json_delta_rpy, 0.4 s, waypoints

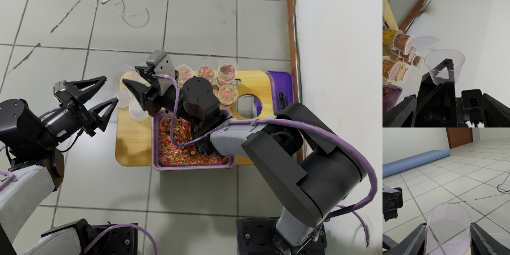R 360 110 175, 56 83 -5, 80 -55 -23, 39. L 321 166 182, 68 -72 -14, 37 17 91, 59. Camera 60 1 727, 30 -3 -95, -4 -100 2

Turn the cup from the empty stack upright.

{"right": {"position": {"x": -0.3, "y": 0.3, "z": -0.9}, "rotation": {"roll": -0.2, "pitch": 0.2, "yaw": 0.1}, "grip": 0.41}, "left": {"position": {"x": 37.3, "y": -42.0, "z": -13.1}, "rotation": {"roll": -0.7, "pitch": 0.8, "yaw": -0.1}, "grip": 0.67}}
